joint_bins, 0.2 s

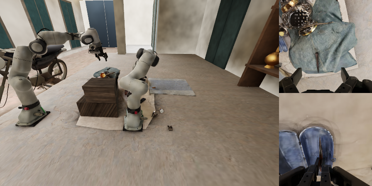R joints -32 48 34 -96 -22 105 18, 535 -492 23, -47 6 -88, -12 -99 0, 9. L joints -31 27 -24 -69 22 108 140, 537 -60 415, 29 -8 -95, 26 97 0, 88. Camera -814 -565 745, 87 5 -49, 5 -100 0

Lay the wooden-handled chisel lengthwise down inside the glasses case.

128 128 128 128 128 128 128 0 128 128 128 128 128 128 128 255
